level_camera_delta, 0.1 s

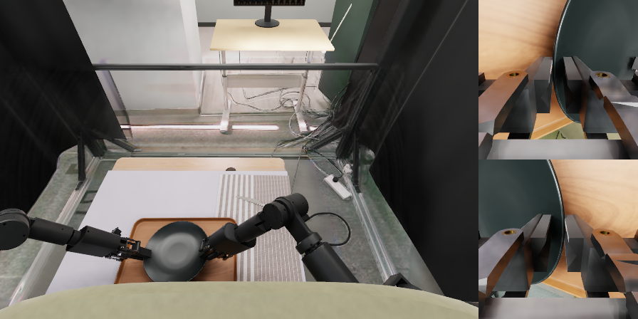R -104 732 265, -53 85 6, 84 53 -12, 12. L -304 732 264, 60 79 8, 79 -61 11, 10. Base. Camera 786, 0 74 67, 100 0 0

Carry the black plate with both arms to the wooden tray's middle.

R500500500500500500494 L500500500500500500495 B500500500
